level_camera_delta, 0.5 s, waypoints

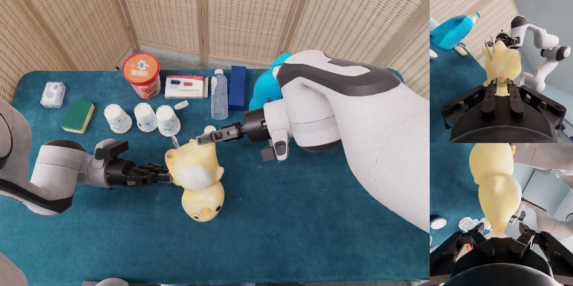R -16 627 265, -91 40 -9, -32 -83 -45, 85. L -119 707 193, 98 -17 -12, -21 -78 -59, 23. Camera 859, 1 93 38, 100 -1 0

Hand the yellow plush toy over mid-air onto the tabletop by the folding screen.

R502508498504501498460 L500500501500500500477
